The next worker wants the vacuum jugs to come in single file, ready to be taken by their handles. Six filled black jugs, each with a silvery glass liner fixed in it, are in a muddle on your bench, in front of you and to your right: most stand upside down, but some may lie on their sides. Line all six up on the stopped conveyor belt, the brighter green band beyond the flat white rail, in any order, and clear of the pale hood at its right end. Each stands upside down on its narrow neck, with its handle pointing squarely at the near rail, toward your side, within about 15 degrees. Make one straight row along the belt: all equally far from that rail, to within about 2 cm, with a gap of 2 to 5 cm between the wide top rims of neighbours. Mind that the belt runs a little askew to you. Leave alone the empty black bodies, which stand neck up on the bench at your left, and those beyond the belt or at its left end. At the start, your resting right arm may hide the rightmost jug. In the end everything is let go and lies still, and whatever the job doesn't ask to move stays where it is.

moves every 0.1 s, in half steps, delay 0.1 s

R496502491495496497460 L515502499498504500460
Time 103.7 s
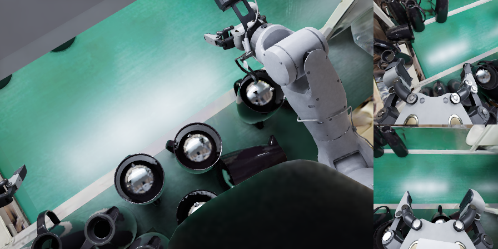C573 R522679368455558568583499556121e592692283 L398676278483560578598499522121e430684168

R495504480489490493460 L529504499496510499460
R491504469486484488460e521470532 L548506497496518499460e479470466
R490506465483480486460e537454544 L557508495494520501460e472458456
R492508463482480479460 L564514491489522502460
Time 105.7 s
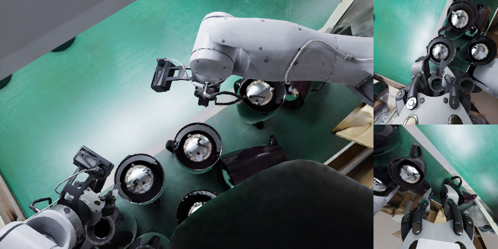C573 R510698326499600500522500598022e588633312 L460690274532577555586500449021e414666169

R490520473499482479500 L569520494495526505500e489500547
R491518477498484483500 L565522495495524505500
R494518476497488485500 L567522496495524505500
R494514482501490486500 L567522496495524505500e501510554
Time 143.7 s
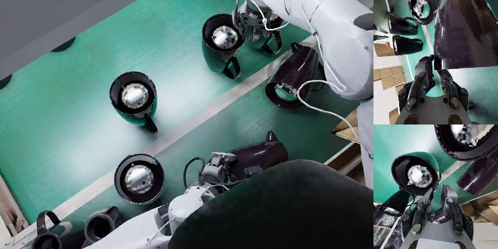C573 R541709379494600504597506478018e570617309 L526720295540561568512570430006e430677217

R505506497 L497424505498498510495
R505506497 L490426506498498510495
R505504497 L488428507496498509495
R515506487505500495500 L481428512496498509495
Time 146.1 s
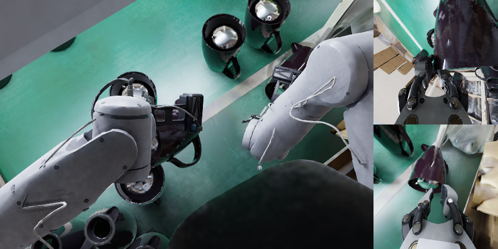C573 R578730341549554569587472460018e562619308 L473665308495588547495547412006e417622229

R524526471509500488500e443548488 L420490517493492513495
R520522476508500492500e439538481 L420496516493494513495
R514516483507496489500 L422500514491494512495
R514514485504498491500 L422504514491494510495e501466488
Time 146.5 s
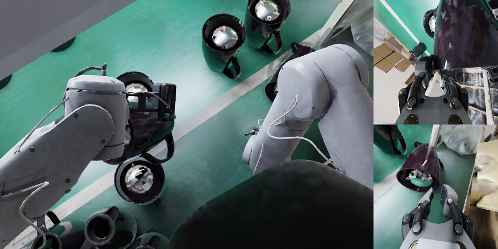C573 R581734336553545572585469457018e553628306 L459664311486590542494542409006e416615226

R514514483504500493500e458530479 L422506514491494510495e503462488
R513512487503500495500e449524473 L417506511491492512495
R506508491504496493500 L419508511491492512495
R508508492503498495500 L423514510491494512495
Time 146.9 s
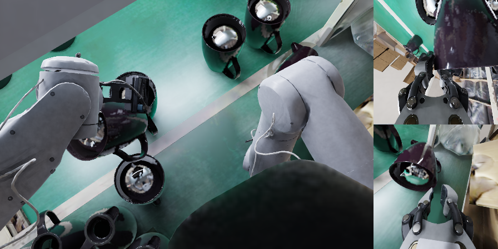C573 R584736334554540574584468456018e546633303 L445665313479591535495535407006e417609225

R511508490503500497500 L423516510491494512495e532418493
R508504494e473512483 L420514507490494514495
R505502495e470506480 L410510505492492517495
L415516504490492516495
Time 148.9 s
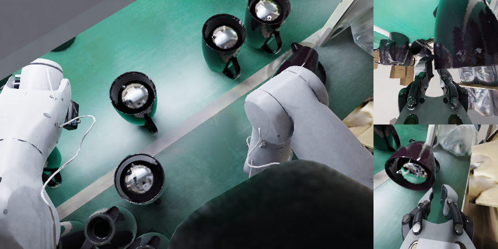C573 R585737332555538575583467456018e541636299 L392706309443582495504498400006e442611247

L488518491495498505495
L490514491497500505495e521510513
L490516491497498505495e527510515
L488512491494498507495
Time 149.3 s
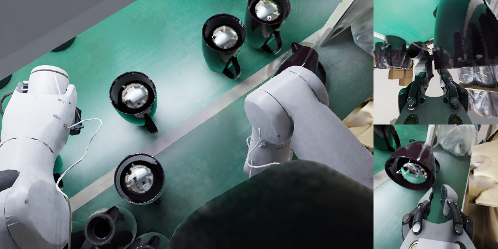C573 R585737332555538575583467456018e541636299 L392711307442581493506495400006e444615249

L487510493497500505495
L491508494
L491508494497498503495
L491508494e520512511
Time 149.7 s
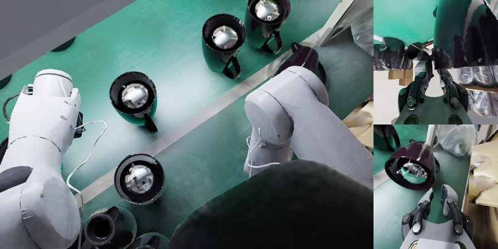C573 R585737332555538575583467456018e541636299 L392714306441580491506494400006e446617251

L491508494e524510512
L489502495496500507495
L489498495497500505495
L492498498
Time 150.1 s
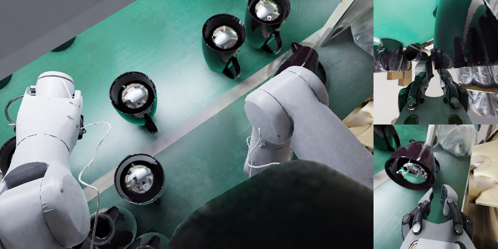C573 R585737332555538575583467456018e541636299 L392717305440580490507492401006e449619252

L492494500
L492494500
L492494500
L492494500
L492494498
L492494498
L492494498
L492494498
L494494499
L494494499
L494494501
R502510517500504500500 L490502500502498507495
R506520534500506498500 L486510499506498510495
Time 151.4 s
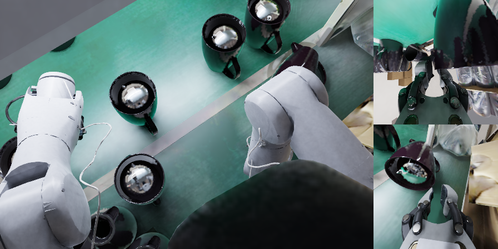C573 R585738333555538574583467455018e541636300 L391717305440579490507493401006e449619252

R517520547 L491516496502500507495
R527516550500504500500 L495516495
R527508540 L496512499
R521502532 L496506501
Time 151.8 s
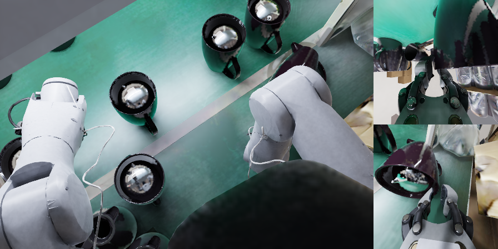C573 R588741341557538573582466453018e544639301 L391720305437577491508494400006e450621253

R511502515500502500482 L494500501500500502514
R505500505500502500482 L494498501500500502513
R502502500500500500492 L496498499500500502511
hold
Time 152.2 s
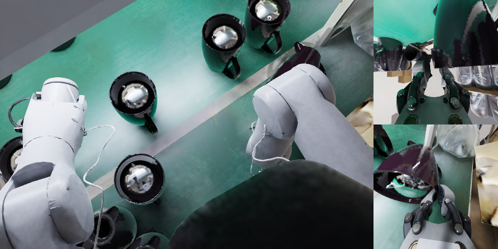C573 R590741344558538572581466452005e545639302 L390720305437577491507495400017e450622253

hold
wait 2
R500486500498494501496 L499486498
R498474500497488503496 L499474498
R500450502500492502496 L498444501
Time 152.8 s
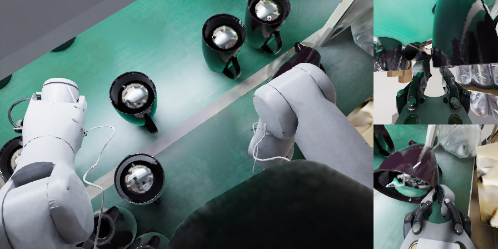C573 R590741343555539573583466455005e545637302 L390719305436577491507494400018e450620253

R499434506 L500426502
R498454508 L497448503
R496480507 L500482502
R497494505
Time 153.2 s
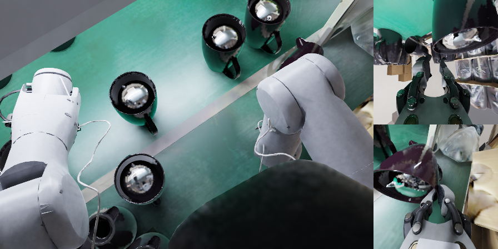C573 R590733343554540574584467457005e545630302 L390709305436576491507495400018e451613252

R497494505
R497494505
R497494505
R497494505
R499496504
R500496502
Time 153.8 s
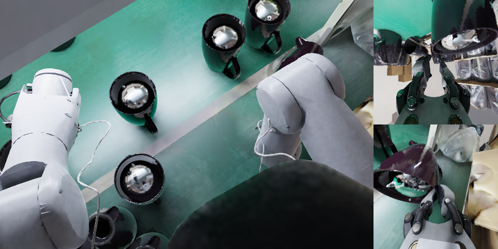C573 R590732343553540575584467457005e545629302 L390709305436577491507494400018e451613251

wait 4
R493496486495500503497 L513496499501496496500
R484492471492500506497 L526492496502494492500
R472490456489500510497 L543488494503490488500
R465488448487500511497 L554486490503488486500
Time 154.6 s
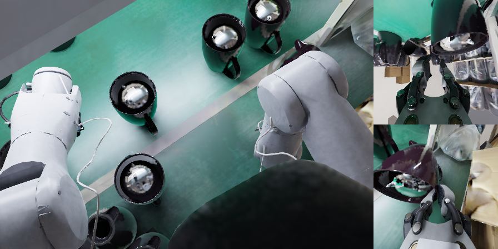C573 R588731340552543573585467458005e544625301 L393708304440579489511495401018e451611251

R460486443485500511497 L560486490504488484500
R458482444485500511497 L563486488504488484500
R455480448483500512497e520440493 L564486489504486484500
R455476450483502512497e528436494 L566488489506486483500
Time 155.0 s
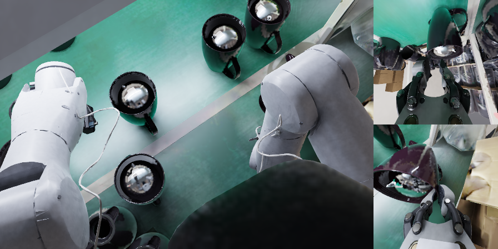C573 R581728329549554568587469462005e544616299 L406706301451586486520496402018e453604250

R452474453480504514497 L564490489506486483500
R449474455480502516497 L563492488506486485500
R445472462481502518497 L564494489506488485500e496472485
R443470465479502518497 L565496487508488485500e488472481
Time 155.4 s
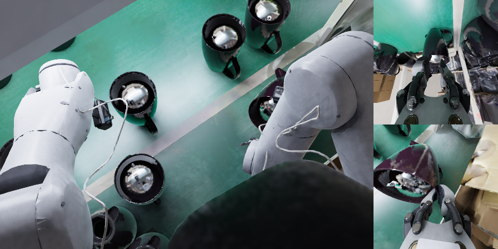C573 R572723319545567559589472464004e550603296 L419705299464592486530497405018e456598248

R438470475477502519497 L567500487509486482500
R434470482477502519497 L567500487508486483500
R430470493476502521497 L563502488508486483500
R426472500476502523497 L563502487508486483500e486480482
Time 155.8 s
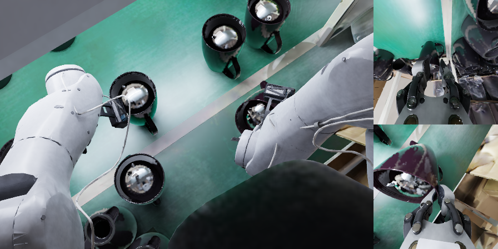C573 R561717314538581545591476468004e559591293 L433705297477597489540499408018e455593244

R427474513476502523497 L561506486508486485500e480484483
R427476519476502521497 L561506486508488485500
R429480530478504521497 L554508489507490487500
R430482534478504521497 L546506490507490489500
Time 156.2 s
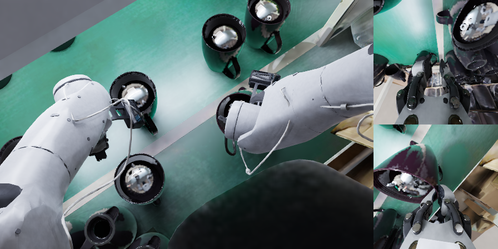C573 R547712316526592529594482470004e570587293 L445706294488599493548500412018e453590241

R435486540477504519497 L537506492506492491500
R437492540477504519497 L532506493506492493500
R440496545479504520497e498520516 L529506493503494495500e487498493
R444496546479504518497e483518512 L526506494503496495500e485500494
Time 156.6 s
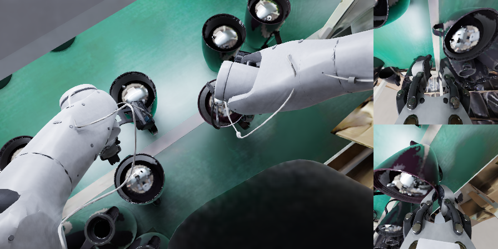C573 R535710323515598513595490471004e577591298 L453707293494600497554501416018e452588240

R448496553484502515497 L522506495503496495500
R448500551482502514497 L520506493503496495500
R449504549480502516497e471536520 L517504496503496497500
R450504552482502516497e457536514 L513504497501496496500
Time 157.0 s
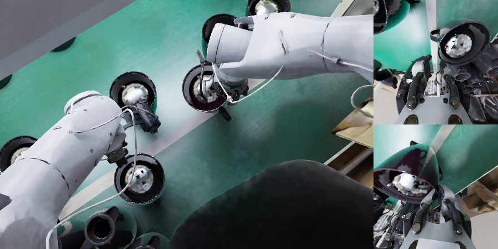C573 R525709333504600499595496471004e574597301 L457708292498600500556501417018e451588239

R455508557487502513497 L511504497
R454514555485502513497 L511504497502498499500
R458518547485502513497 L507502498
R463520540487502509497e452558511
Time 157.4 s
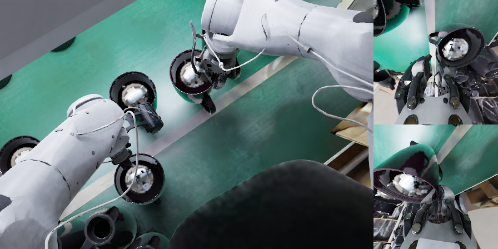C573 R517710344495599488595501469004e566606305 L459709292499600501557501418018e450588239

R472518532490500508497e455550506
R483512519
R487510513497500503497
R485510511495500505497
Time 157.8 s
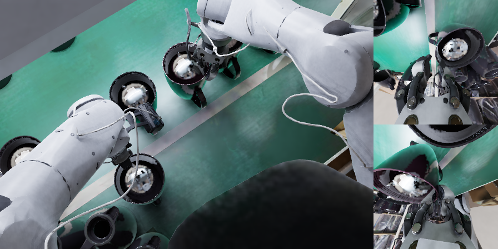C573 R512713350490598482595504469004e560615306 L459709292499600501557501418018e450587238

R485512513495500505497
R487510509495500503497
R490508506495500503497
R490508506
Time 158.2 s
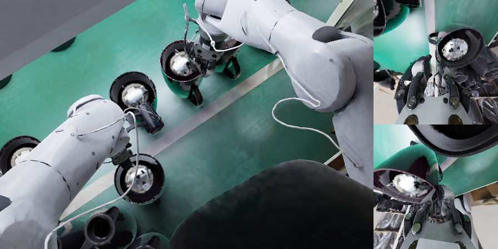C573 R510714353488597480595505468004e557621307 L459709292499600501557501418018e450587238

R490508506495500503497e478524497
R490506506e479526495
R494506507
R494504501
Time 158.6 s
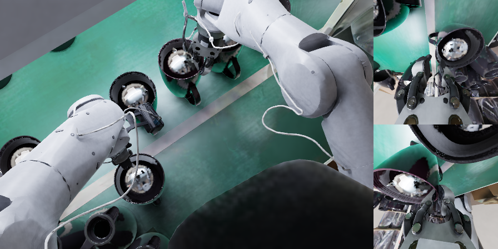C573 R509715355487597478595505468004e554625306 L459709292499600501558501418018e450587238

R495504497
R497502495
R497500495
R497500495
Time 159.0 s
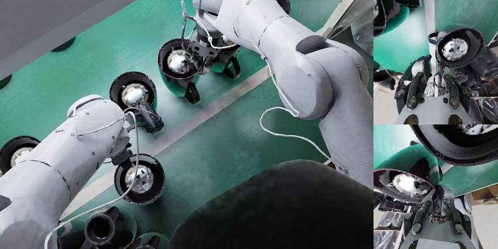C573 R508716355487597478595505468004e553627306 L459709292499600501558501418018e450587238

R499500496
R499500496
R497498497
R496496499
R496496499
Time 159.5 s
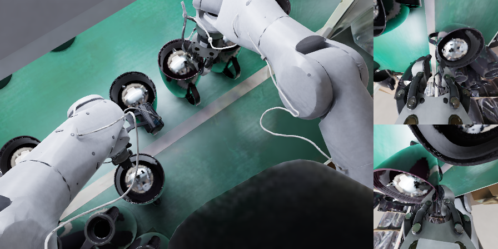C573 R509716355487597478595505468004e553627306 L459709292499600501558501418018e450587238

R497498495
R497498495
R497498497
R496498499
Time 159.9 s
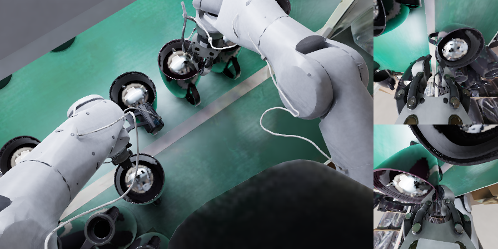C573 R509716355488597478595505469004e553627306 L459709292499600501558501418018e450587238

R497498497
R497500495
R497500495
R497500497
R497500495
R497500495
R499500496
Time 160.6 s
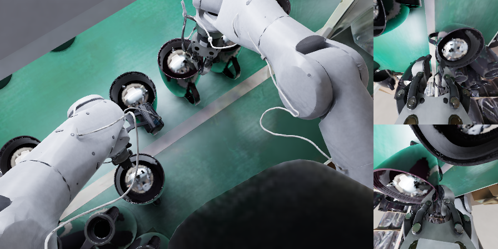C573 R508716355487597478595505468004e553627306 L459709292499600501558501418018e450588239

hold
R497498497
R497498497
hold
R495508495500496502497 L500518500500498500500
R494518492504492501497 L500536498498494500500
R494524490502494500497 L501554496
R492518490 L500562498
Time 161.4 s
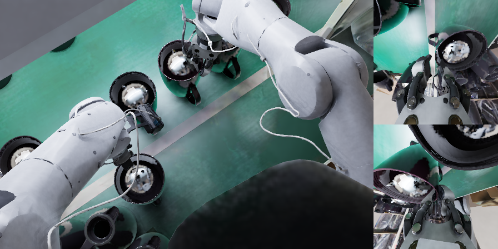C573 R509718355489597480596505471004e553627306 L459713292500600501560501420018e450590240

R493512494 L500552498
R495510495 L501540496e485530513
R495506495498500501515 L500520500500498500482e485518504
R497504495498500501515 L502508499500498500482
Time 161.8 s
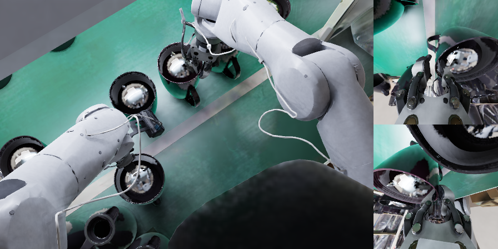C573 R508720355488597480596506472005e553628306 L459722292499600500560501420013e449596244

R498504493498500501512 L500500502500500500492
R498504493 L500500500500500500495
R498504493 L500502500500500500495
R498502493 L500502500500500500495
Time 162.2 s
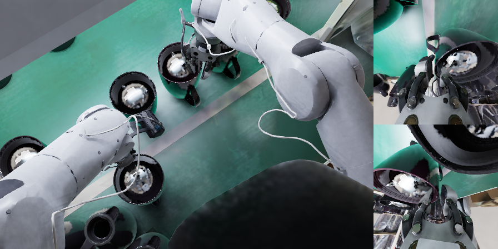C573 R508721355488597480596506472018e553628306 L459722291500600500560500420005e448597244

R498502493
R498488493 L500488500495500497495
R497474495 L500474500489500493495
R499446498 L499452506495500495495
R500428498 L498440508
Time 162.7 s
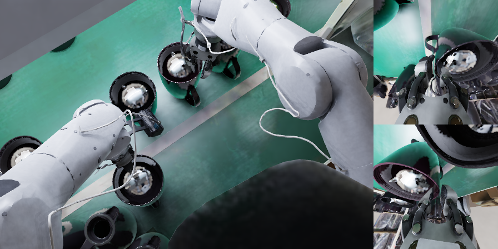C573 R508717354488597480596506472018e553626306 L459719291503600495560495420005e448596243

R500450500 L501458504
R500482500 L501484502e492494492
R502504492 Le490504498
R501504494
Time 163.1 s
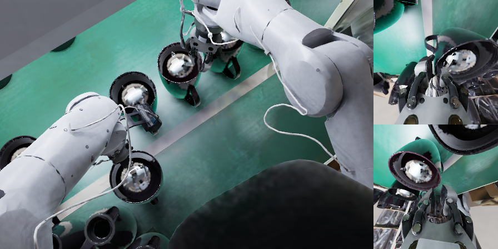C573 R507709355487597480596507472018e554620305 L459713291503600496560495420005e447593241

R501504494
R501502496
R501502496
hold
R501502496
R501502496
hold
R499502496
R499502496
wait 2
R504490491498500500532 L501500506500510500495
R506480483498500500532 L499500512500520500495
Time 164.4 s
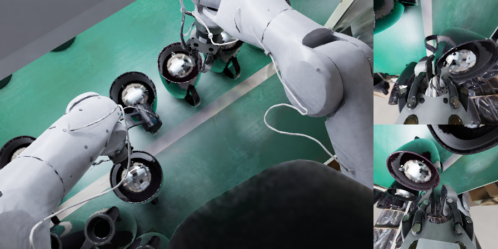C573 R508709354488597479596506472023e554619305 L459713292503600496559495420005e446593241

R509470482500500500521 L502502519500528500495
R509468480500500502505 L505502524500534500495
R509470480 L504502526500538500495
R508474483 L505502524500538498495e486526509
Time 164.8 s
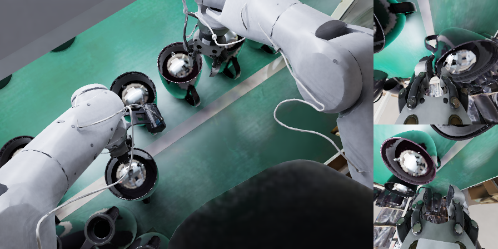C573 R510704350488597479596506472049e557612304 L459713295501600495540495409005e446596242

R508478483 L505502522500538498495e482526506
R508482485e499466485 L509502523500536498495
R506486485e496470485 L509500521500536498495
R509488490 L508500518500538498495
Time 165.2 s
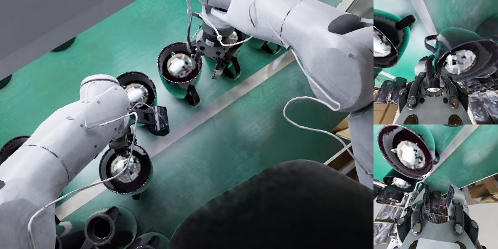C573 R511701347487597478596507471049e559606302 L459713300500600495513495401005e444600244

R507490489 L506502516500538498495
R504490491 L507502514499538498495
R504492493 L507502512499538498495
R503492495 L507500512500536498495
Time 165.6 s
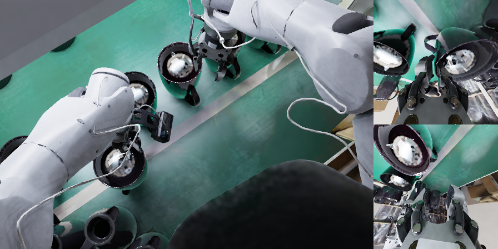C573 R512699344488597479596506472049e559602300 L460713303499600495484495401005e442604245

R503496497 L506500508500536500495
R500498500e488492491 L502500507500538502495
Re484494490 L501500506500538500495e517494506
L501500504500538500495e521490507
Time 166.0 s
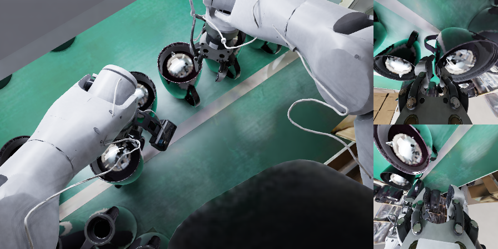C573 R513698344487597478596506471049e559601300 L461713305498600496458496409005e444605246

L497498503500538502495
L495498503500538502495
L496500501500538502495
L494498499500538502495e534480504
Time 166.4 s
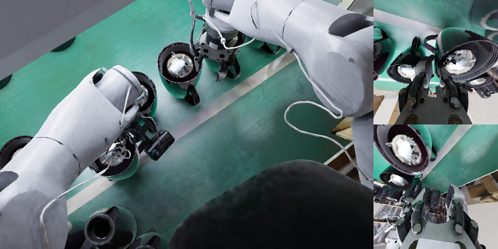C573 R513698344488597479596506471049e557601299 L461713306497600497434496425005e447603247

L495500497498538501495e534478504
L489498495499538504495
Re487496493 L487498495500538502495
Re487496493 L489498493500538502495
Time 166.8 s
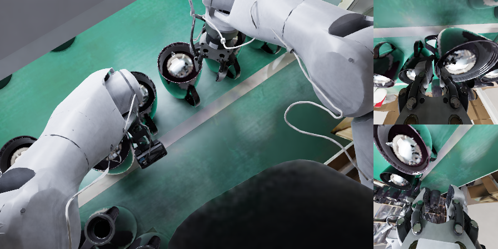C573 R513698344487597478596507471049e557601299 L461713306497600498416496446005e451601247

L485500492500538502495
L485500492498538501495
L483500492498538501495
L483498492500538502495
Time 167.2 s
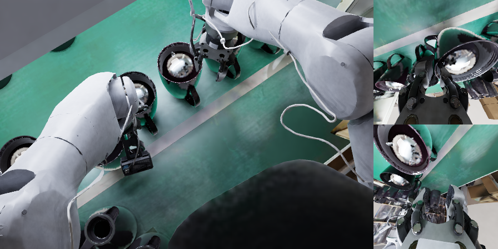C573 R513698344487597479596506472049e556601298 L458714305496600499404496472005e452599246

L482498489500536502495
L478498490500536502495
L475498492500538502495
L475498492500538502495
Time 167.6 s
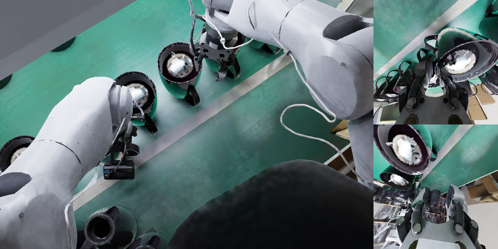C573 R513698344487597479596506472049e556601298 L456714304496600500400496501005e451597245

L475500492500536502495
Re489498493 L473500491500536502495
Re489496493 L471498493500538502495e480496489
L468498494500538502495e478498488
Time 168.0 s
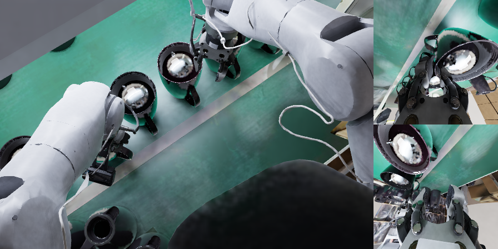C573 R513698344487597478596507471049e555601298 L451714302495600501404495529005e450596244

L470500495500536500495
L471504493500536500495
L465508493500534502495
L468508496500530502495
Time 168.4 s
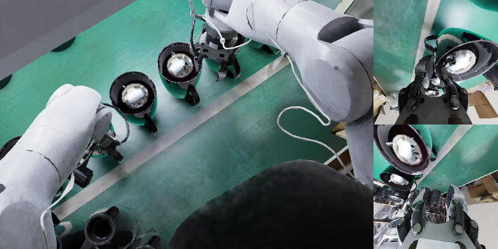C573 R513698344487597479596506472049e554601297 L445714301496600503416495554005e446596242

L476508498500522500495
L482508500500516500495
L484510500500514500495
L486510499500512502495
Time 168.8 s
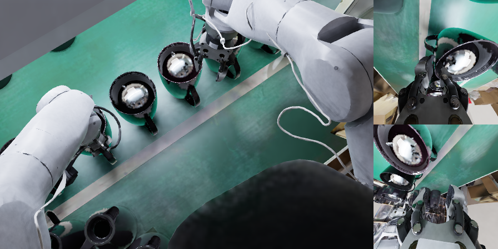C573 R513698344487597479596506472049e554601297 L441716301497600503426495567005e445597242

L486508499500510502495
L488506499500510500495
L487508501500510500495
L488506499500508502495
